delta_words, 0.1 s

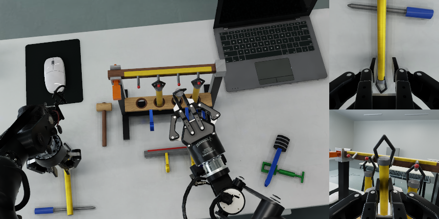R 35 974 375, -44 -13 89, 90 -9 43, 16. L -271 1154 237, 3 98 -17, -98 0 -17, 29. Camera 1212, 0 94 33, 100 0 0

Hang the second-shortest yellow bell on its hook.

R right 1 down 1 near 1 close 16 L right 1 down 1 tipaway 0 open 5
